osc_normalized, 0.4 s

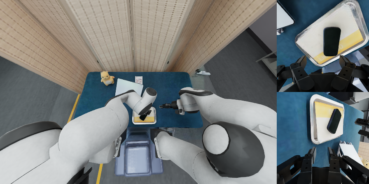R 297 -237 111, -1 75 -67, 0 67 75, 28. L 248 -40 136, -22 14 -97, -55 -84 0, 75. Camera 140 -15 884, 38 2 -93, 2 -100 -1

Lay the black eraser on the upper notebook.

[0.000, 0.000, 0.000, 0.000, 0.000, 0.000, 0.35, 0.065, 0.299, 0.135, 0.002, 0.006, -0.005, -0.77]
